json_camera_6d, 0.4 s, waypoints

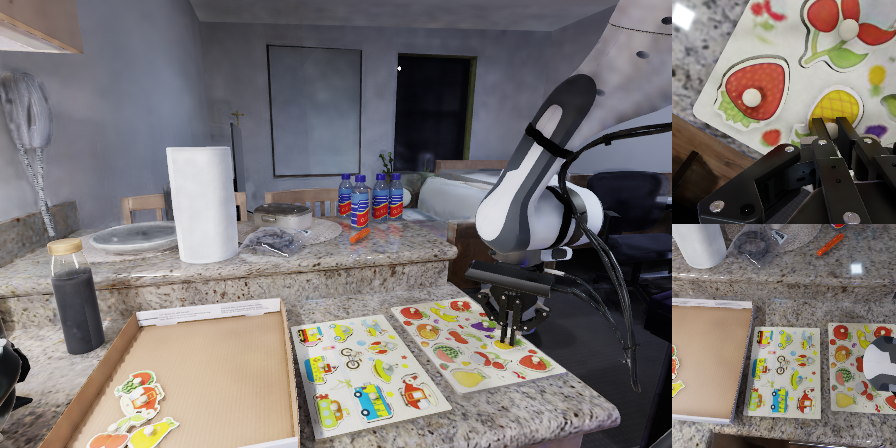R 351 230 665, 3 97 25, -75 -14 65, 12. Camera 413, 0 -97 -25
{"arm": {"position": [0.351, 0.230, 0.665], "rotation": [-0.661, 0.205, -0.722, -0.750, -0.141, 0.647], "gripper": 0.012}}

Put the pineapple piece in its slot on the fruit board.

{"arm": {"position": [0.351, 0.228, 0.661], "rotation": [-0.665, 0.205, -0.718, -0.746, -0.150, 0.649], "gripper": 0.000}}
